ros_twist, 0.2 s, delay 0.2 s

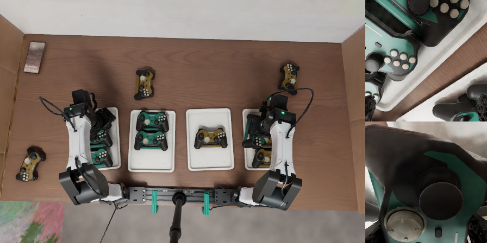R 286 -325 118, -4 2 -100, -20 -98 -2, 63. L 287 330 120, -3 -7 -100, 74 -67 3, 92. Camera 142 8 1147, 17 -1 -99, 2 -100 1

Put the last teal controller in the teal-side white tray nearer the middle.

right_twist: {linear: {x: 0.016, y: 0.145, z: 0.000}, angular: {x: 0.01, y: 0.01, z: 0.49}}
right_gripper: {position: 0.022}
left_twist: {linear: {x: -0.046, y: 0.134, z: 0.004}, angular: {x: 0.05, y: 0.01, z: 0.72}}
left_gripper: {position: 0.092}
